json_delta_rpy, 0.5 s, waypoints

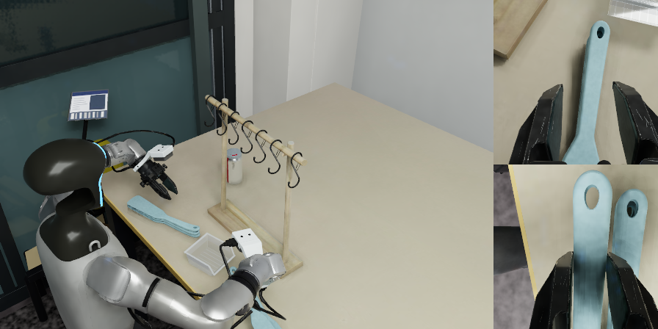R 282 -155 69, 2 58 -81, 96 -23 -14, 20. L 325 201 110, 26 -75 -60, -89 -43 15, 32. Camera -218 -757 957, 54 62 -57, 76 -65 0

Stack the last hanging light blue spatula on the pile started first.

{"right": {"position": {"x": 25.8, "y": -8.4, "z": -26.2}, "rotation": {"roll": -0.3, "pitch": 0.0, "yaw": 0.0}, "grip": 0.00}, "left": {"position": {"x": 0.0, "y": -0.1, "z": 0.0}, "rotation": {"roll": 0.0, "pitch": -0.1, "yaw": 0.1}, "grip": 0.40}}
